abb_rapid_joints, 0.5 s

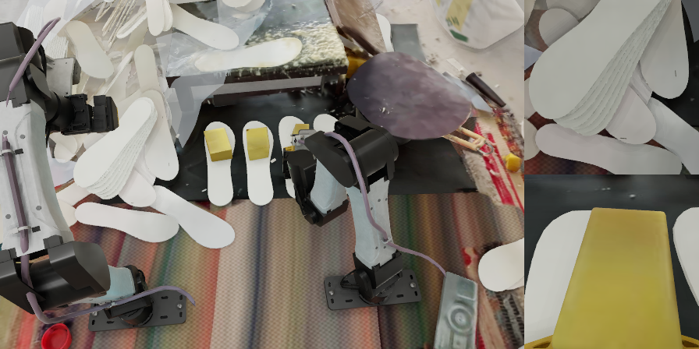R joints 27 117 22 71 29 11, 373 -145 22, 93 -6 -37, -6 -100 2, 38. L joints 14 77 97 -83 7 10, 277 296 312, 46 -1 -89, 3 -100 2, 94. Camera -202 -1 893, 50 -4 -86, -9 -100 -1
T_ROB_R: MoveAbsJ [27.4,117.3,22.2,70.6,29.1,11.3], vmax, fine, tool0;
T_ROB_R: g_MoveTo 38.4;
T_ROB_L: MoveAbsJ [13.9,77.2,97.0,-83.2,7.2,10.3], vmax, fine, tool0;
T_ROB_L: g_MoveTo 93.6;

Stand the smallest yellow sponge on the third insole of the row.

T_ROB_R: MoveAbsJ [27.5,116.9,23.3,70.0,27.6,10.6], vmax, fine, tool0;
T_ROB_R: g_MoveTo 35.2;
T_ROB_L: g_MoveTo 94.0;
